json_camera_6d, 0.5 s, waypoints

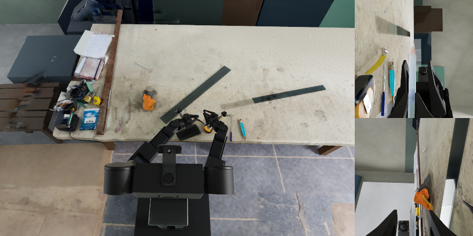R 182 -36 1353, -59 -67 45, 8 51 86, 31. L 128 -8 1340, 89 -36 28, 9 -47 -88, 6. Camera 1278, 0 -50 -87
{"right": {"position": [0.182, -0.036, 1.353], "rotation": [0.802, -0.544, 0.246, 0.081, 0.507, 0.858], "gripper": 0.031}, "left": {"position": [0.128, -0.008, 1.340], "rotation": [-0.447, -0.806, 0.387, 0.089, -0.470, -0.878], "gripper": 0.006}}

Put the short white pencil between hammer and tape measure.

{"right": {"position": [0.166, -0.038, 1.355], "rotation": [0.803, -0.541, 0.249, 0.077, 0.510, 0.857], "gripper": 0.032}, "left": {"position": [0.129, -0.007, 1.339], "rotation": [-0.447, -0.805, 0.391, 0.087, -0.474, -0.876], "gripper": 0.001}}
